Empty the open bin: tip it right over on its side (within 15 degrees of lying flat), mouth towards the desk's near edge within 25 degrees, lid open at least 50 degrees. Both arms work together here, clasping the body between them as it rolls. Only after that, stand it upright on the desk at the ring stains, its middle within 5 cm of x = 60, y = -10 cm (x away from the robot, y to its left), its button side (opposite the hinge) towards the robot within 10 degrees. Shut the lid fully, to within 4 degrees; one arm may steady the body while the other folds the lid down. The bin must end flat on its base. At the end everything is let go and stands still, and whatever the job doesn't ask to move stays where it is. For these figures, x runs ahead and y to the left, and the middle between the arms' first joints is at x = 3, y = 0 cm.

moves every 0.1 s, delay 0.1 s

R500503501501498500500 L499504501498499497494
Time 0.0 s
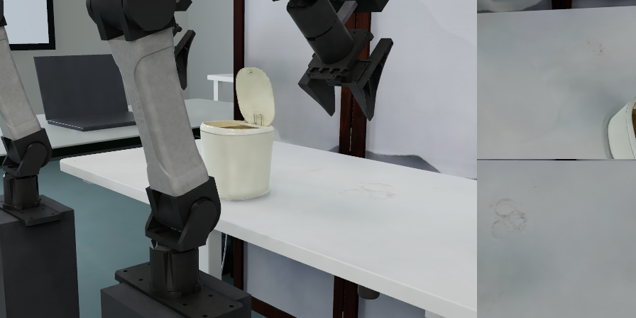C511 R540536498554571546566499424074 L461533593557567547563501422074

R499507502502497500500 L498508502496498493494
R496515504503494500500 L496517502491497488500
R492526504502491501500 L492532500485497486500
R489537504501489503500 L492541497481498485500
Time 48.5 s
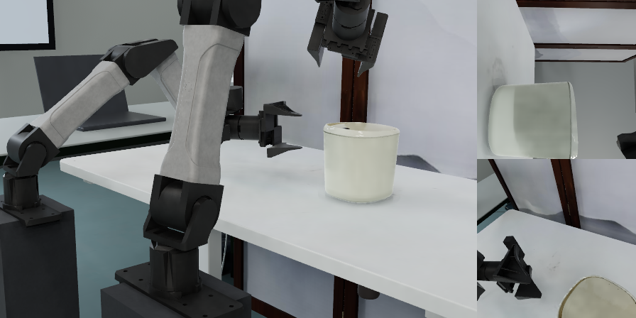C511 R543521553511542590595522478072 L529556584591496460497400504067

done
